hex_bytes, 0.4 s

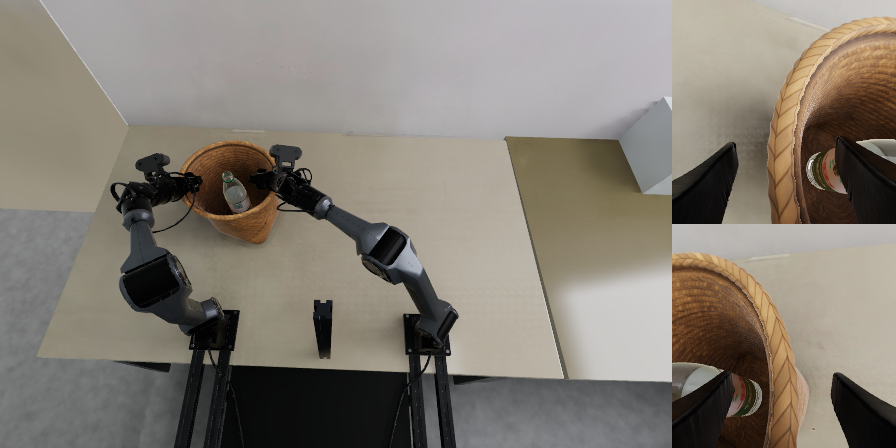R -155 836 586, -32 71 63, 94 31 13, 69. L -407 842 565, 11 72 69, 94 -31 17, 70. Camera 1050, 2 89 47, 100 -2 0

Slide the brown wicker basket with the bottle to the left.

7EA7EA80280E7EE8184BE7FB7FE7FD8008008004D0
